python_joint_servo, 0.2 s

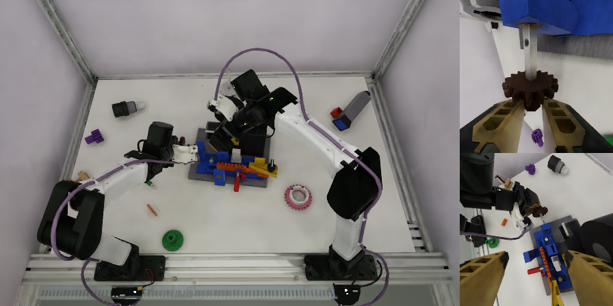R joints 37 108 103 -53 -26 -16, 329 38 220, 11 64 -76, 89 -41 -22, 79. L joints -20 84 44 -7 -10 80, 368 201 93, 68 -7 -73, -72 9 -68, 23. Camera -159 -4 966, 49 2 -87, 0 -100 -2
right.servo_j([0.645, 1.880, 1.796, -0.923, -0.454, -0.279])
right.gripper.move(0.079)
left.servo_j([-0.357, 1.473, 0.768, -0.118, -0.168, 1.403])
left.gripper.move(0.023)

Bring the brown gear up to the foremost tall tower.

right.gripper.move(0.080)
left.servo_j([-0.381, 1.478, 0.775, -0.117, -0.176, 1.384])
left.gripper.move(0.000)
